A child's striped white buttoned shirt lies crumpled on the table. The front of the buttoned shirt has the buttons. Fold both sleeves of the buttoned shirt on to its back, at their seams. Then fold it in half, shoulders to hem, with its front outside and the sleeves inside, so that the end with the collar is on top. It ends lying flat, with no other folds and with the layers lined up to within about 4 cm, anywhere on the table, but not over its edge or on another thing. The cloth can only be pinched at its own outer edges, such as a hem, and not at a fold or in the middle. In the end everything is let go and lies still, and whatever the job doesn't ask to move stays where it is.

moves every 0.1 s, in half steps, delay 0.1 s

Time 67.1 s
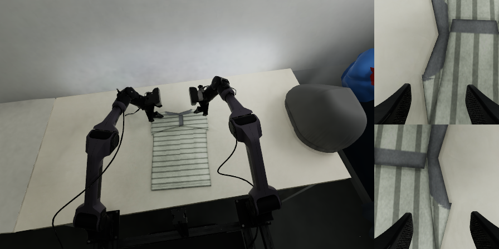C559 R507729415450586510489482598051 L464730409557581516515509402051

R505554490490500499480 L511554493498514500480
R507562487488500499500 L513560489494518500500
R505554488490500499500 L511550491494512498500
R502542494 L509540493496506498500
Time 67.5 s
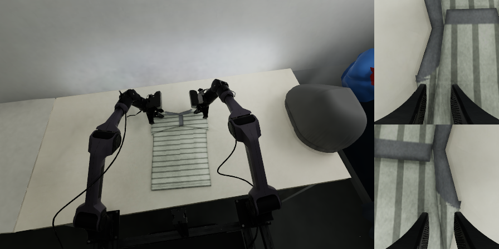C559 R508735414451587507489486598025 L465737408557581512508509401025

R500526498 L506524496
R500516498 L506516498
R500512498 L504516496
R500510498 L504516496
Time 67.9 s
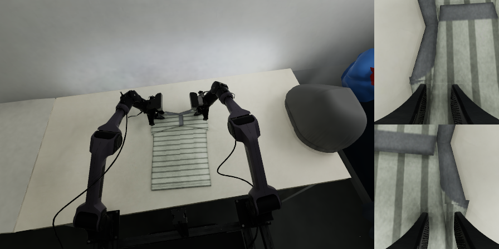C559 R508738413451587506489487598025 L466738407557581510505509401025

R500508498 L504516496
R498508498 L504516496
R500508498 L502514498
R500508500 L502512498
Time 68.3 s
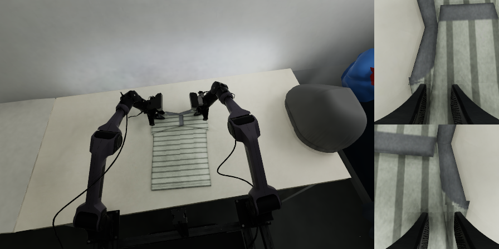C559 R508738413451587506488487598025 L466739407558581510505508400025

R502506500 L500512498
R502506500 L498510498
R502506500 L498510498
R502504500 L498510498
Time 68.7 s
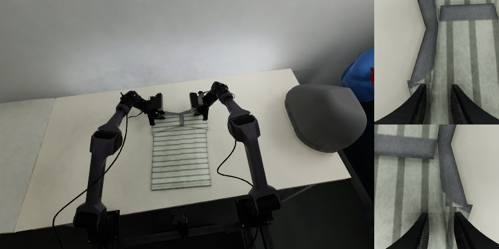C559 R508739413450587506489487599025 L466739407559580510506508401025

R502504500 L498508498
R502504500 L498508498
R502504498 L498508498
R502504498 L498506498
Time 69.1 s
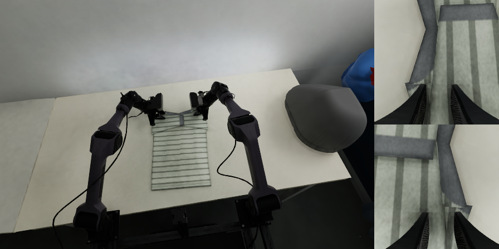C559 R508739413450587506489487598025 L467739407559580510506508401025

L496506498
R502504498 L498506498
R502504498 L498506498
R502502498 L498504498
L498504498
L498504500
L498504500
R502504500500500500475 L498504500498500500475
R502504498500500500475 L498504500498500500475
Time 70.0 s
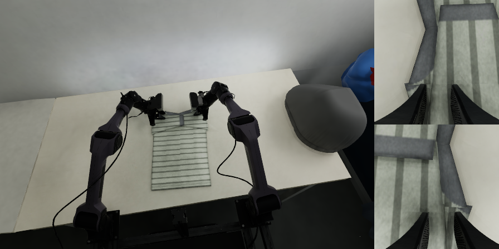C559 R508739413450586506489487599012 L467739407559580510506508401013

R502506500500500500489 L498506498500500500488
R502504500500500500490 L498504500500500500489
R502504500500500500490 L496504500500500500489
R502504500 L496504500
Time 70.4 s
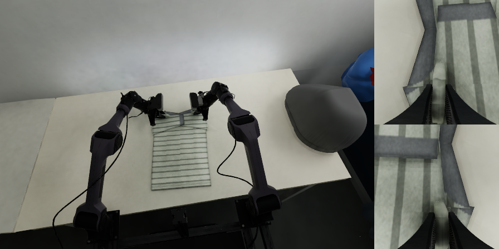C559 R508739413450586506488487598012 L467739407559580510506508401012

L498504498
L496504498
L496504498
L498504498
L496504498
L496504498
R501456490502502498490 L497460490502498500490
R502412478504504498490 L498414480504496500490
R501374466506504498490 L498378470506494500490
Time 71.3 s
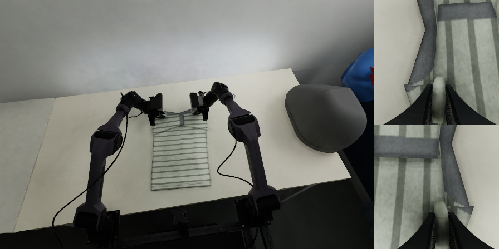C559 R508738412451587506489487599012 L466739406558581510507508401012

R493338467510504501490 L502342470512496497490
R488326453512504503490 L509320461514496495490
R487334433508502503490 L512322447512496495490
R489348417506502502490 L513330433510498495490
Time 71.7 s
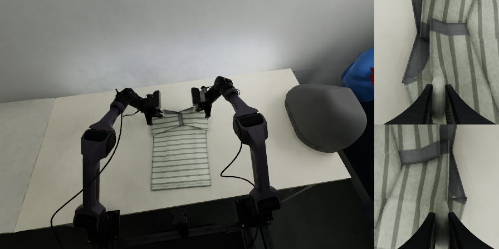C559 R511720406452587510492485599012 L465723399556582512508508401012

R489354411506502502490 L514338423510498495490
R490362401508504503490 L513348411508500495490
R491370391508504503490 L512356401506500496490
R493376385508504503490 L513366393504500494490
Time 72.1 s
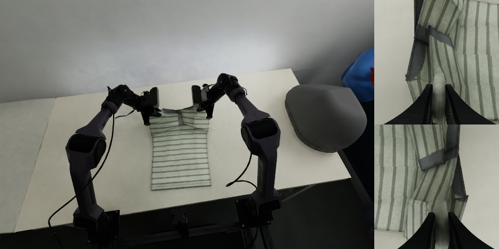C559 R511701392453588512494484598012 L467704387556582514509510401012

R493382383508506505490 L511370389504498494490
R494410373502506504490 L512400377499498492490
R495438363494506504490 L513426367491498493490
R497480363484504503490 L513468367479498492490
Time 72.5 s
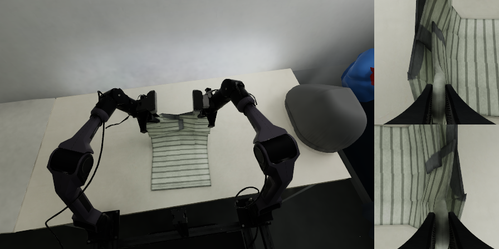C559 R512688374454587515498483598012 L468690369556582512509508401012

R497506367476504502490 L512494371471500492490
R495542383466500499490 L511530387467500491490
R492566395460498499490 L512552401465500491490
R490576405464496501490 L513564411475498492490
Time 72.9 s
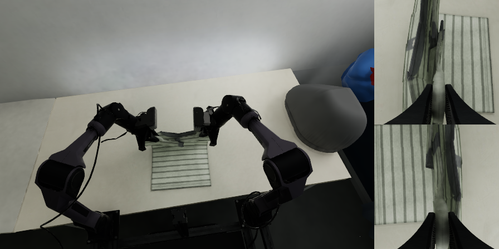C559 R513694354456590501499498600012 L468697348555583495509488401012

R489580409470494502490 L512566421485498491490
R487574415488494503490 L514560427502498494490
R484566420502494506490 L515550433516498497490
R486558429525496508490 L517542439536498501490
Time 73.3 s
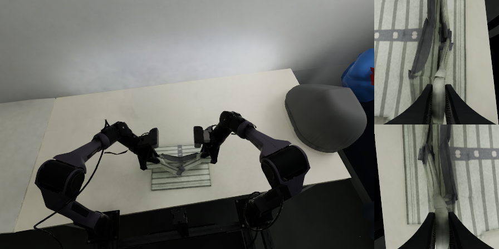C559 R514713336460590484498517599012 L468715330554583484510476403012

R485550439543496510490 L516540447550498504490
R486540451561498511490 L515532461568498507490
R485532465573498512490 L514524473578498508490
R486520473579500512490 L516514481584496505490
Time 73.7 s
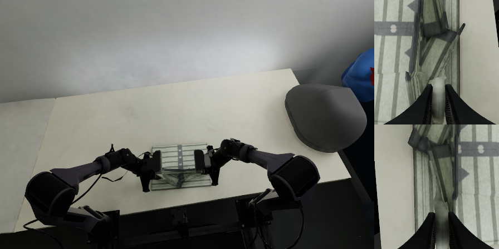C559 R515723324459591501494496600012 L468725319547588502507499400012

R486514477581502513490 L515506487586494501490
R486508473573504512490 L513500483581494496490
R488504471567508509490 L518494477575496488490
R491502467554506506490 L520494472559502487490
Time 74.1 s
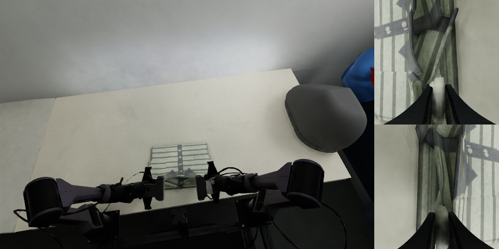C559 R515729317457583536489455589012 L468732312542582539500542409012

R491504463544504506490 L517496467545502486490
R491502463530502506490 L516494471531500486490
R491502465521502508490 L516494477521498488490
R490498475509504509490 L513490489511494487490
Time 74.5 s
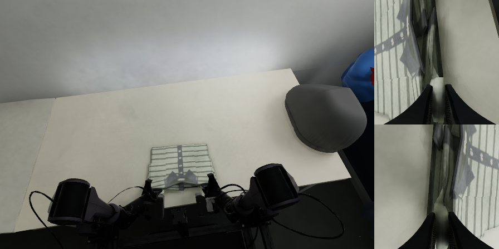C559 R516732312458571556486434574012 L469734306545570555494564424012

R487494485503504510490 L510486499505492488490
R483492489497504512490 L510484503501492488490
R483492491495504512490 L510484505499494490490
R483492491495504510490 L510486505499494490490
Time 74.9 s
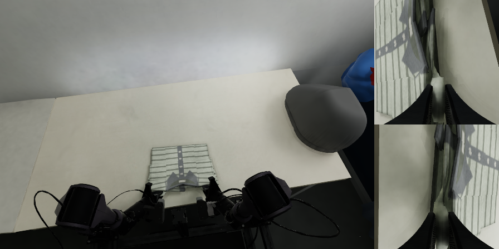C559 R516732311458568559486430570012 L470734305546567558495567426012

R483492491495502510490 L510486505499494490490
R483492491495502508490 L508488505499494492490
R487494493498502506490 L506488504500496494490
R490496495 L506492502500496494490
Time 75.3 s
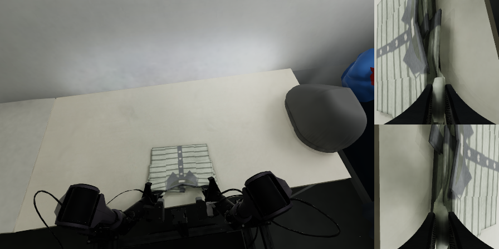C559 R515731310457568559489431571012 L470734305546566559497567426012

R496498498 L506494500
L506496498
L506498498
L506498498
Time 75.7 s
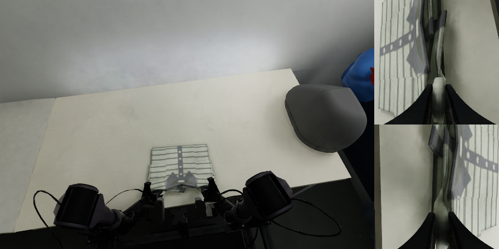C559 R514731310456568559490431572012 L470733306546565560500567426012

L506498498
L504500498
hold
hold
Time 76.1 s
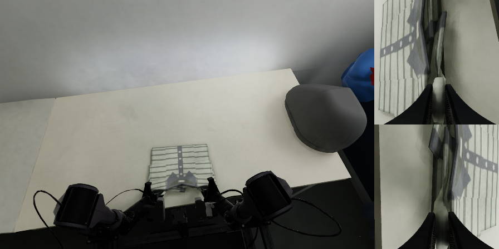C559 R514731310456568559490431572012 L471733305547565560500567426012

hold
R500500496500500500514 L500500496500502500514
R500500494500500500512 L500500494500502500512
R502494478470498504508 L500488472470506494509
R505486466441496507500 L498474452443510485500
R509484461421492508500 L487442459429514482500
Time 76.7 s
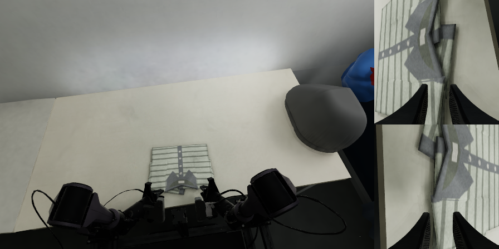C559 R513730308455571554493437578023 L472731303550567554503561421022

R516484457415486507500 L478420468433522483500
R499468458433476513500 L485414487451524490500
R509460469455474506500 L482432503470516504500
R515470483478480498500 L482466505485510511500
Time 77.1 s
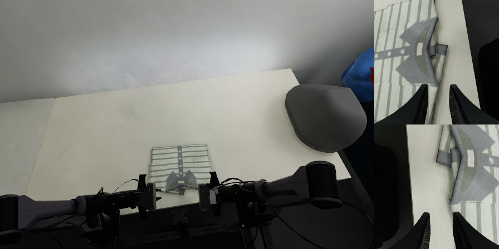C559 R514725303447582519494474596023 L471717301562574526505529405022

R528446500476480494500 L467456531486502521500
R535422533481486488500 L468444548480496524500
R530400551485488489500 L467430560476492528500
R530410557491494485500 L468450546478494528500
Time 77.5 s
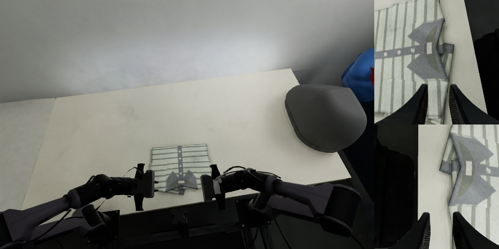C559 R515712307445584504486486598023 L468705308555581519503521402022

R529426563497502482500 L471470534480494526500
R524450546497506484500 L479494514484498519500
R521468536497508486500 L486504503489498513500
R517488517495506490500 L490508497493500507500
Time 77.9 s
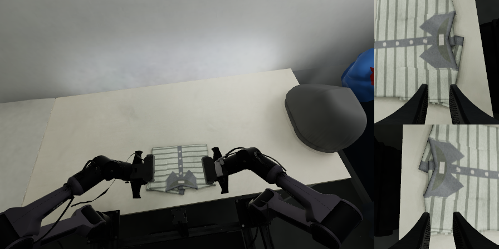C559 R517700317449586507486484598022 L465700313547587515504515401022

R514500505495504492500 L492510497496500506500
R510508499493502493500 L492510497496502506500
R508508497492500495500 L494510498496502506500
R508508497494500496500 L494508498496502504500
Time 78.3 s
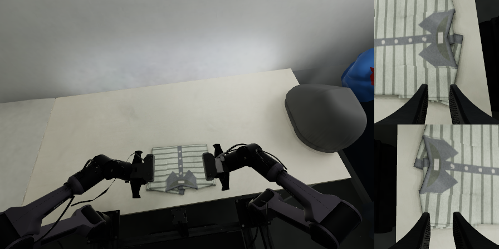C559 R518699318451587508488484598022 L465701313546588514504514401022

R506506496494500496500 L496504500
R504504496
R502504498
hold
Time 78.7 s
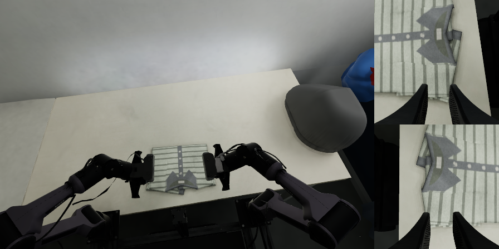C559 R519699318452588506487486598022 L464701313544589512503512401022

hold
hold
hold
hold
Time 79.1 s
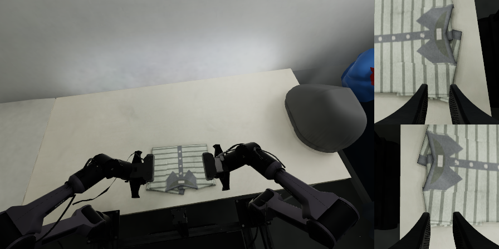C559 R519700318453588505487488598022 L464701313545589512503512401022

hold
hold
L519518491486470505478
L535536485471442510478
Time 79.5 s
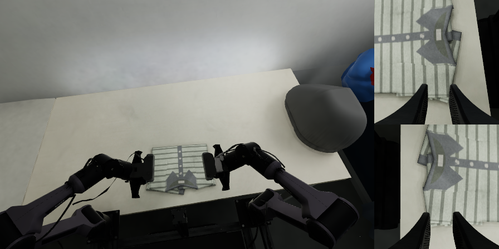C559 R519700318453588505487488598022 L464702312544589512504511401016

L548548482465418513491
L551548488469408516500
L555548488473406516500
L555546488475404516500
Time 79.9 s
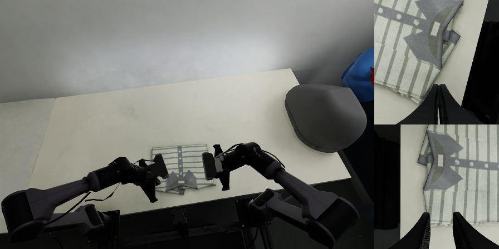C559 R519700318453588505487488598022 L471709308530595509543495410000

L555546486477404516500
L553546484477404516500
L550552482476404518500
L548556480477406516500
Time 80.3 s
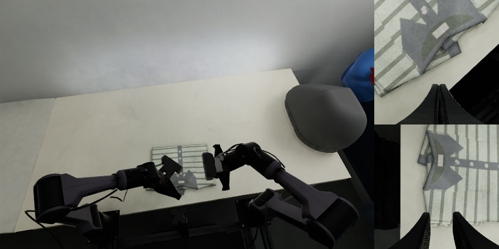C559 R519700318453588505487488598022 L482719305513599506588492452000

L550582478479410516500
L552606474481414516500
L540596479487438513500
L527572484493460507500
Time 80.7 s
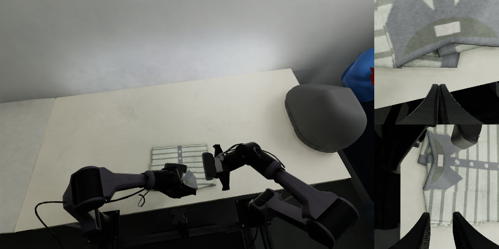C559 R519700318453588505487488598022 L489732302501600500600499493000

L519542493498480502500
L512526497500488500500
L510514499500492498500
L508506499
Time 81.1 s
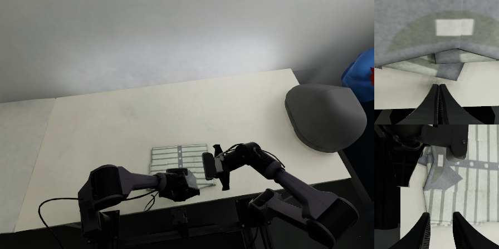C559 R519700318453588505487488598022 L491740301497600497600504507000

L508500501
L506498500
L506498500
L504500500
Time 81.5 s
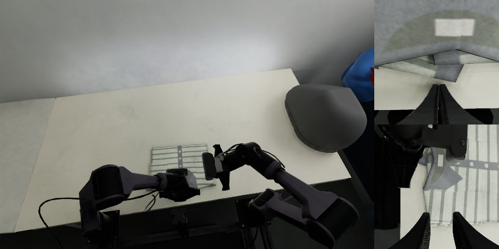C559 R519700318453588505487488598022 L491740301497600497600503508000

hold
hold
hold
hold
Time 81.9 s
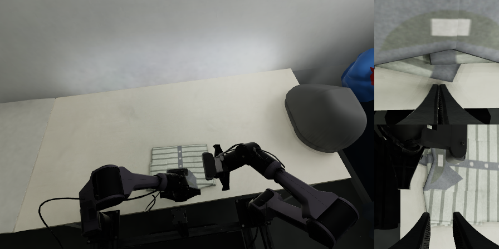C559 R519700318453588505487488598022 L492740301498600497600502508000

hold
L497498510
L496498520
L498498528
L499496534
L501496536
L497496532
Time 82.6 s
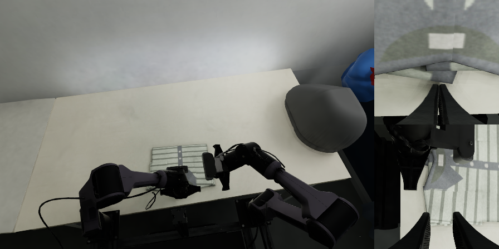C559 R519700318453588505487488598022 L492740305500600498600500509000

L496498522
L495500518
L493502517
L492502519
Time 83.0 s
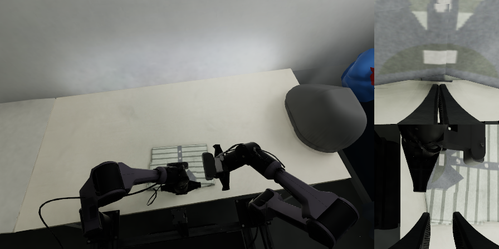C559 R519700318453588505487488598022 L493739308501600498600500509000

L494502520
L494500520
L495500516
L495500512
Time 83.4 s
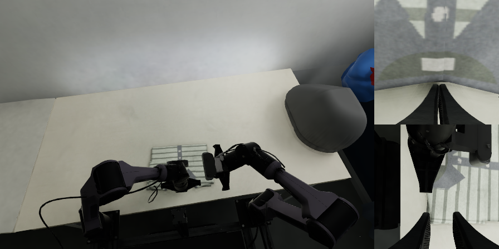C559 R519700318453588505487488598022 L493739311500600498600500509000

L495502508
L496502506
L496500506
L496500506
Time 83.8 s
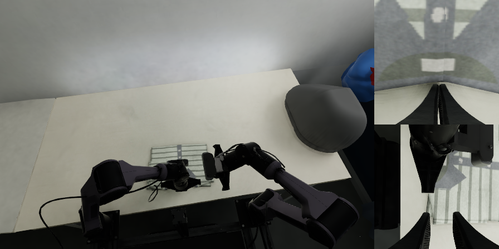C559 R519700318453588505487488598022 L492740311500600498600500509000

L496500504
L496500502
hold
hold
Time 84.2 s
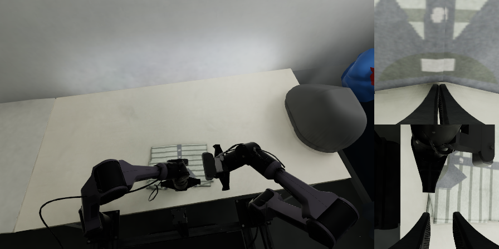C559 R519700318453588505487488598022 L492740312499600497600501508000

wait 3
L497470484500502500522
L493442465498502498522
L475402464499510492515
L459378467501518488500
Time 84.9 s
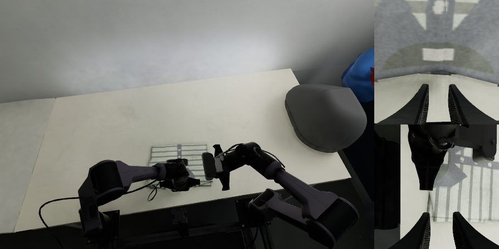C559 R519700318453588505487488598022 L491735310499600497600501507021

L432374474505534486500
L413378481509546485500
L413396487513548485500
L421410490515546485500
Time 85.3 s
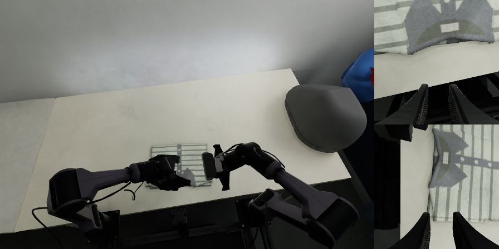C559 R519700318453588505487488598022 L482714307508600500599492489021

L441436491513536487500
L454452492511528491500
L474476494506516495500
L487490493502508498500
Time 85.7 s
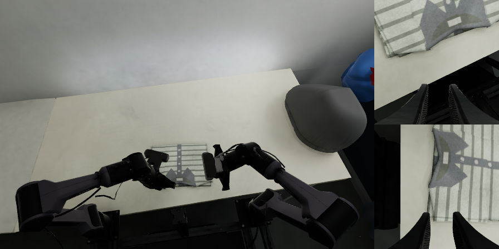C559 R519700318453588505487488598022 L472702306515599505594487468021

L493498493
L496500496
L496500496
L496500496
L498500496
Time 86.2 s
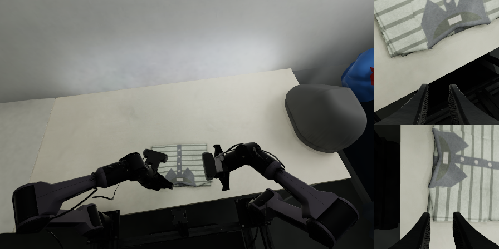C559 R519700318453588505487488598022 L471702306515599505594487467021

hold
hold
hold
hold
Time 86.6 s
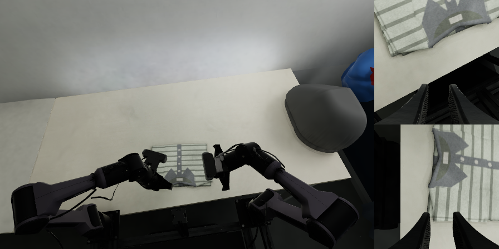C559 R519700318453588505487488598022 L471702306515599505594487467021

hold
hold
hold
hold
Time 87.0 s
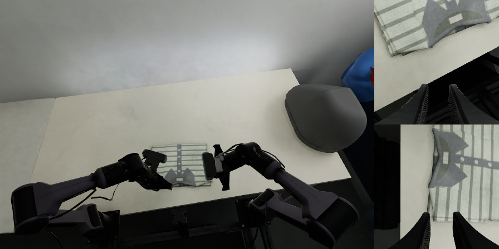C559 R519700318453588505487488598022 L471702305515599505594487467021

hold
hold
hold
hold
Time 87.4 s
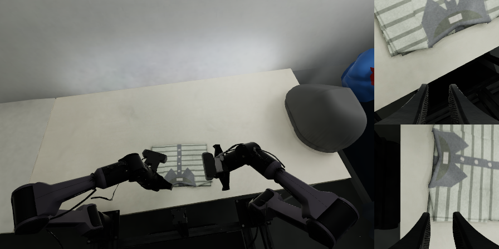C559 R519700318453588505487488598022 L471702305515599505593487467021

hold
hold
hold
hold
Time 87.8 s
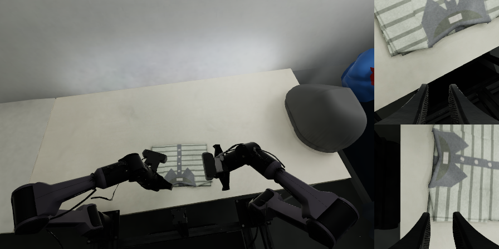C559 R519700318453588505487488598022 L471702305515599505593487467021

done
